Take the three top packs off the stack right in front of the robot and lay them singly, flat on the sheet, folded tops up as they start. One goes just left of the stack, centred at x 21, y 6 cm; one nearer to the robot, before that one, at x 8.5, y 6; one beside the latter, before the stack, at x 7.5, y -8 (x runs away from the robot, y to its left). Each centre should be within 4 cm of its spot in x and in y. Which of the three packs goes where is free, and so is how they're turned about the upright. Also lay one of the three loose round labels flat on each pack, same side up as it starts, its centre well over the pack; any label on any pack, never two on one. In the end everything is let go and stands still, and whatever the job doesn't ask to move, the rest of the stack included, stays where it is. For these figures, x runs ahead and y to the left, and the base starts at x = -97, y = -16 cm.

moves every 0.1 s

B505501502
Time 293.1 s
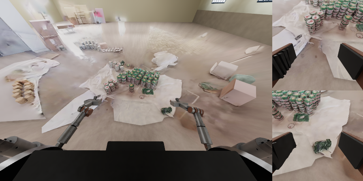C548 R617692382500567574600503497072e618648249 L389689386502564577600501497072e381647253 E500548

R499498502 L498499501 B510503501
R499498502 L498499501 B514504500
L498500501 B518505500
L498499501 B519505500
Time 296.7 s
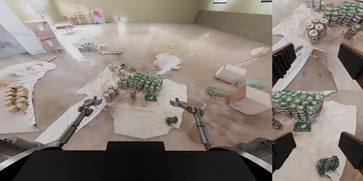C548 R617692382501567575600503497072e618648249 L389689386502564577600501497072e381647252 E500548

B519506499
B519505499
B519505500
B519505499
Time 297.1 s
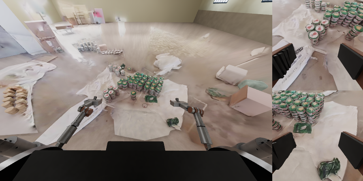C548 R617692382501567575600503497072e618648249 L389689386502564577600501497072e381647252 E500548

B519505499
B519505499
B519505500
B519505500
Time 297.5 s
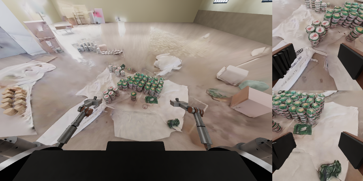C548 R617692382501567575600503497072e618648249 L389689386502564577600501497072e381647252 E500548

B519506499
B519506499
B519506499
B519505499
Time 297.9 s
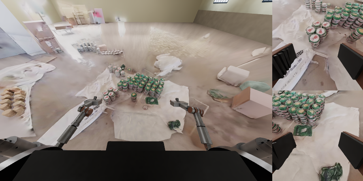C548 R617692382501567575600503497072e618648249 L389689386502564577600501497072e381647252 E500548

B520505500
B519505500
B520505499
B519506499
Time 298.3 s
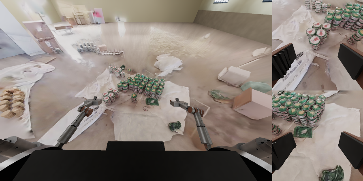C548 R617692382501567575600503497072e618648249 L389689386502564577600501497072e381647252 E500548

B519506499
B519506500
B519505500
B519505499
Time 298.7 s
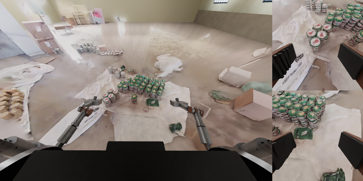C548 R617692382501567575600503497072e618648249 L389689386502564577600501497072e381647252 E500548

B519505499
B519505499
B519505499
B519505500
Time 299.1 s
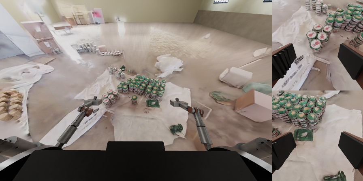C548 R617692382501567575600503497072e618648249 L389689386502564577600501497072e381647252 E500548

B519505500
B519506499
B519506499
B519506500
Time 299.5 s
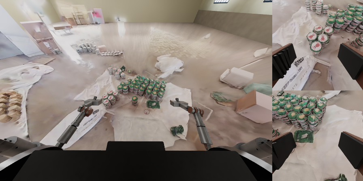C548 R617692382501567575600503497072e618648249 L389689386502564577600501497072e381647252 E500548

B519505500
B519505499
B519505499
B519505499
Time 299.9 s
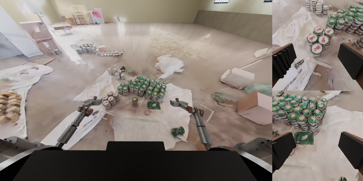C548 R617692382501567575600503497072e618648249 L389689386502564577600501497072e381647252 E500548

B519505499
B519505500
B519506500
B519506499
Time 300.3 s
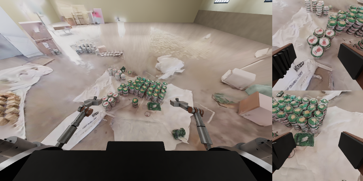C548 R617692382501567575600503497072e618648249 L389689386502564577600501497072e381647252 E500548

B520506499
B520505500
B520505500
B519505499
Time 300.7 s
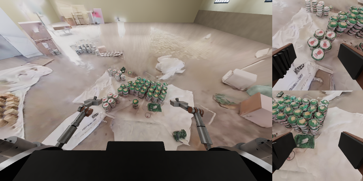C548 R617692382501567575600503497072e618648249 L389689386502564577600501497072e381647252 E500548

B519505499
B519506499
B519506499
B519506499
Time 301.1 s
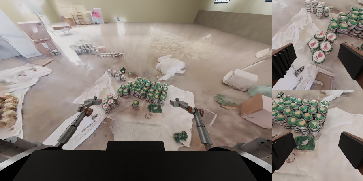C548 R617692382501567575600503497072e618648249 L389689386502564577600501497072e381647252 E500548

B519505500
B519505500
B519505499
B519505499
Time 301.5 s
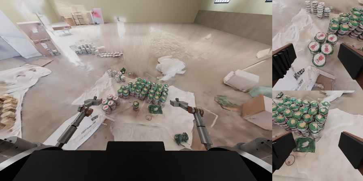C548 R617692382501567575600503497072e618648249 L389689386502564577600501497072e381647252 E500548

B519505499
B519505499
B519506500
B519506500
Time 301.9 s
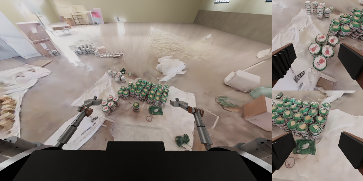C548 R617692382501567575600503497072e618648249 L389689386502564577600501497072e381647252 E500548

B519506499
B519505499
B519505499
B519505499
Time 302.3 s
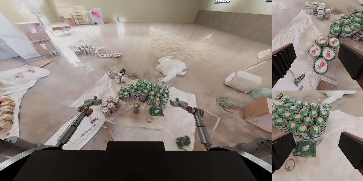C548 R617692382501567575600503497072e618648249 L389689386502564577600501497072e381647252 E500548

B519505499
B519505500
B519506500
B519506499
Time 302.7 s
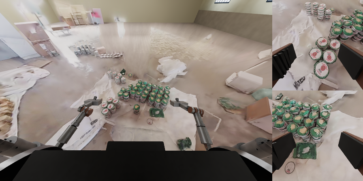C548 R617692382501567575600503497072e618648249 L389689386502564577600501497072e381647252 E500548

B519506499
B519505500
B519505500
B519505499
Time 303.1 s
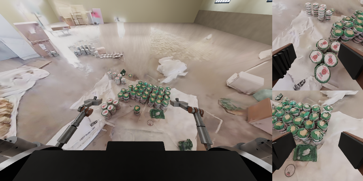C548 R617692382501567575600503497072e618648249 L389689386502564577600501497072e381647252 E500548

B519505499
B520505499
B520505500
B520506500
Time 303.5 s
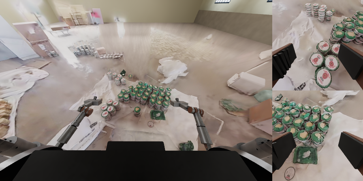C548 R617692382501567575600503497072e618648249 L389689386502564577600501497072e381647252 E500548

B519506499
B519506499
B519505499
B519505499
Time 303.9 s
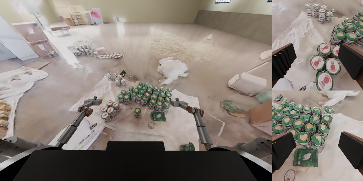C548 R617692382501567575600503497072e618648249 L389689386502564577600501497072e381647252 E500548

B519505500
B519505500
B519506499
B519506499
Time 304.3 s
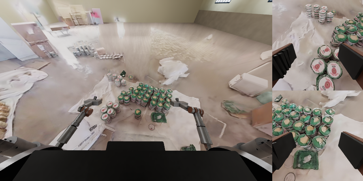C548 R617692382501567575600503497072e618648249 L389689386502564577600501497072e381647252 E500548

B519506499
B519505500
B519505500
B519505499
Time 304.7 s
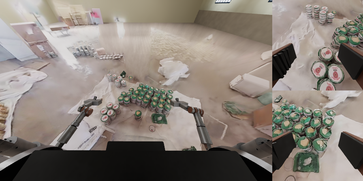C548 R617692382501567575600503497072e618648249 L389689386502564577600501497072e381647252 E500548

B519505499
B519506499
B519506499
B519506500
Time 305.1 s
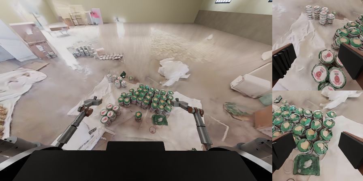C548 R617692382501567575600503497072e618648249 L389689386502564577600501497072e381647252 E500548

B519505500
B519505499
B519505499
B519505500
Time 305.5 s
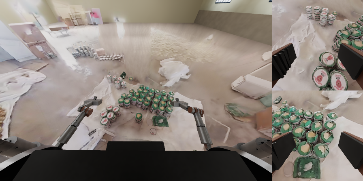C548 R617692382501567575600503497072e618648249 L389689386502564577600501497072e381647252 E500548

B519505500
B519505499
B519506499
B519506499
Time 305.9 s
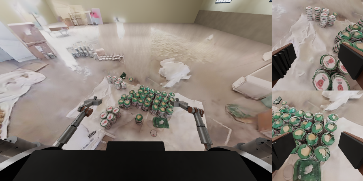C548 R617692382501567575600503497072e618648249 L389689386502564577600501497072e381647252 E500548

B519506499
B515504500
B510503500
B505502500
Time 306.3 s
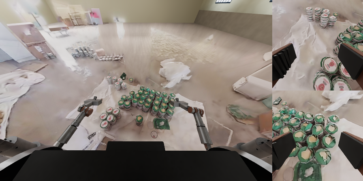C548 R617692382501567575600503497072e618648249 L389689386502564577600501497072e381647252 E500548

hold
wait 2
R494499501500499500500e500500501
R479495506500496502500e500499507
R458490512501491504500e501499514
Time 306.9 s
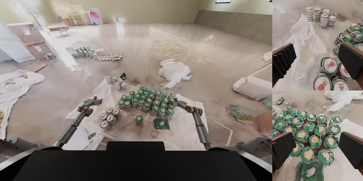C548 R610691383496566575600505501072e618648251 L389689386502564577600501497072e381647252 E500548

R439485516501487504500e501498520
R423481515501484505500e501496526
R410476511501481505500e502494531
R403474503501478504500e504492535
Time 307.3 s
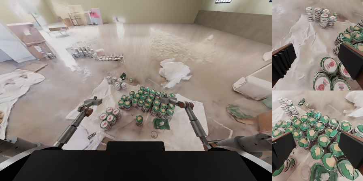C548 R576683388472564571596511527072e619646262 L389689386502564577600501497072e381647252 E500548

R401473495500475503500e505490539
R405476484499474501500e505487541
R412478474500473498500e506484542
R423485465499473496500e508481542
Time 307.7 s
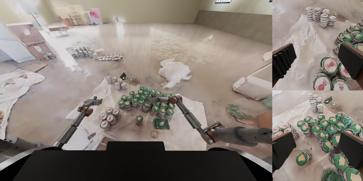C548 R536674379447566554578513561072e621640279 L389689386502564577600501497072e381647252 E500548

R437492459498474493500e509478543
R453500456498475491500e509476541
R469506456499477489500e510474538
R485512458498479487500e511473536
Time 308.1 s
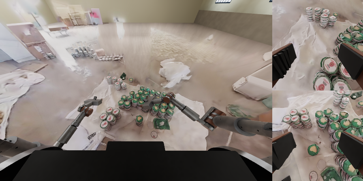C548 R518676359442575531553506585072e625631295 L389689386502564577600501497072e381647252 E500548

R499516462498481487500e511472533
R509518468498484487500e511473529
R517518474498487487500e509475525
R520515481499489488500e508478521
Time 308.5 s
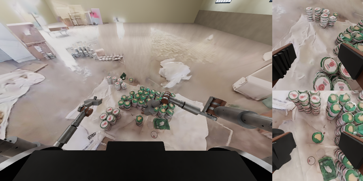C548 R522683346452586515533502594072e630620306 L389689386502564577600501497072e381647252 E500548

R521513487499492490500e507481516
R517509492500495493500e505486511
R511505496500497496500e503491507
R504502499e501496503
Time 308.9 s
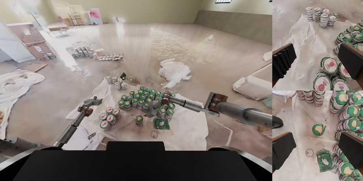C548 R527687342459590511527500596072e632615311 L389689386502564577600501497072e381647252 E500548

hold
hold
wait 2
L511500496499504501500
L523500492498509502500
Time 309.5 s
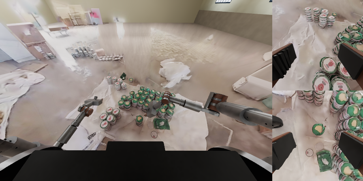C548 R528687342459591511527500596072e632615311 L393688385504564576600502493072e380647253 E500548

L543499486497517503500
L559499480496522503500
L565499478495525504500
L565499478495526505500
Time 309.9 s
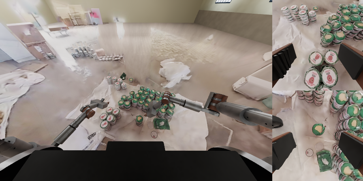C548 R528687342459591511527500596072e632615311 L417689376524570567592506460072e372645256 E500548

L565499477496527505500
L565498478496527504500
L564498478495527504500
L565497479495528505500
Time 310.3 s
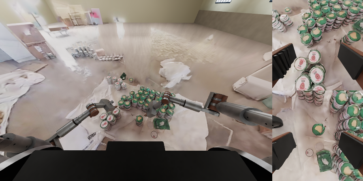C548 R528687342459591511527500596072e632615311 L445688366543577547568507427072e368642270 E500548

L565497479495528505500
L565497480496527505500
L565497480496527504500
L566496479495527504500
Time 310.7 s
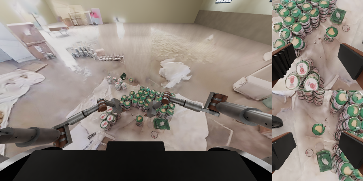C548 R528687342459591511527500596072e632615311 L472688356552583521532504405072e376637290 E500548

L565496480496525504500
L565496480496524504500
L549497484497518503500
L534496490498512502500
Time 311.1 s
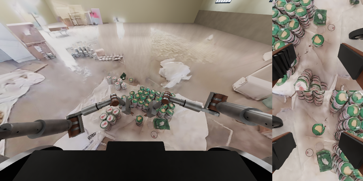C548 R528687342459591511527500596072e632615311 L495687348551586501502500400072e392631304 E500548

L516498495499506501500
L506498499
hold
hold
R500507499e500507500 L500507500e500507500
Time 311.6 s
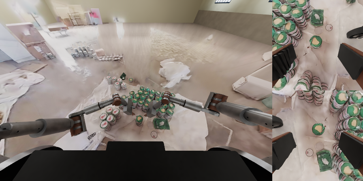C548 R528687342459591511527500596072e632615311 L498687347550586498498499400072e396630306 E500548

R500514500e500514500 L500514500e499514500
R500518500e499518500 L500518500e500518500
R500518500e499518500 L500518500e500518499
R500518500e499518500 L500518500e500518500
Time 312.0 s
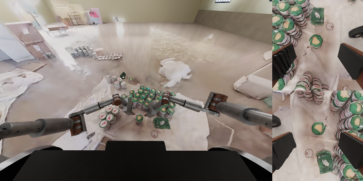C548 R528687342459591511527500596072e632615311 L498687347550586498498499400072e396629306 E500548

R500518500e499518500 L500518500e500518500
R500518500e500518500 L500518500e500519500
R500518500e500518501 L500518500e500519500
R500518500e499518500 L500519500e500518500
